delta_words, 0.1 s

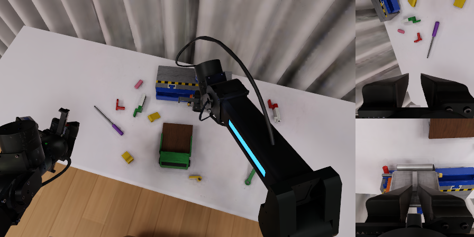R 89 647 321, 0 92 40, -99 -5 11, 8. L -261 565 214, 9 69 72, -41 69 -60, 19. Camera 763, 0 92 39, 100 0 0

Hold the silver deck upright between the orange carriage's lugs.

R right 8 down 7 away 15 tipnear 1 tipright 3 close 8 L left 15 up 4 near 1 tipnear 1 cw 2 tipleft 4 open 1
